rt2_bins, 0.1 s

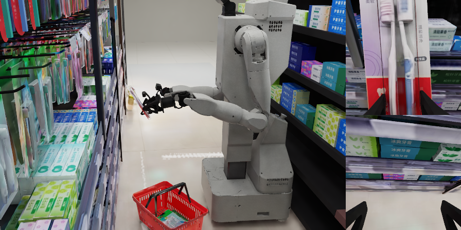R 603 -293 619, 80 -10 -60, -1 -99 15, 89. L 578 323 850, 98 7 -16, 8 -100 3, 40. Base. Head 0 43. Camera 554 1993 1414, -7 -94 -34, -100 7 0

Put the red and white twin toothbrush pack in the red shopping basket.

0 128 128 128 128 128 128 2 123 126 118 126 132 129 154 128 128 128 128 128
